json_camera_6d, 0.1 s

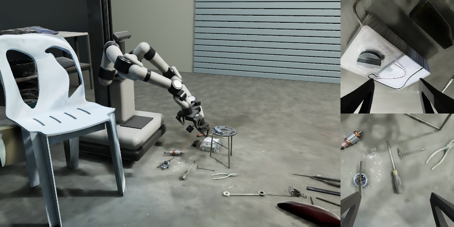R 113 64 1682, 20 79 58, 81 19 -55, 89. L 233 142 2057, 28 85 45, -39 -33 86, 55. Camera 937, 0 -94 -34
{"right": {"position": [0.113, 0.064, 1.682], "rotation": [0.548, -0.579, 0.604, 0.812, 0.194, -0.551], "gripper": 0.089}, "left": {"position": [0.233, 0.142, 2.057], "rotation": [-0.879, 0.415, -0.236, -0.388, -0.332, 0.860], "gripper": 0.055}}

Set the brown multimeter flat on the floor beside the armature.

{"right": {"position": [0.113, 0.064, 1.682], "rotation": [0.548, -0.579, 0.604, 0.812, 0.194, -0.551], "gripper": 0.090}, "left": {"position": [0.243, 0.154, 2.038], "rotation": [-0.885, 0.413, -0.213, -0.364, -0.330, 0.871], "gripper": 0.055}}
